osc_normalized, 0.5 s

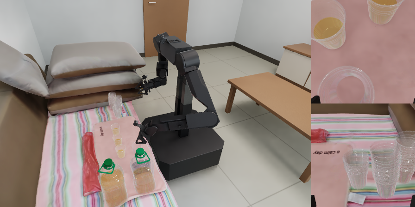R 342 -159 216, 97 0 -26, 0 -100 0, 84. L 460 272 119, 55 -32 -77, -50 -86 0, 78. Base. Camera 671 1168 1018, -28 -78 -56, -94 34 0

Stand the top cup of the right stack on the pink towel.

[0.000, 0.000, 0.000, 0.000, 0.000, 0.000, -0.69, 0.021, -0.730, 0.140, -0.001, -0.017, -0.190, -0.60, 0.000, 0.000, 0.001]
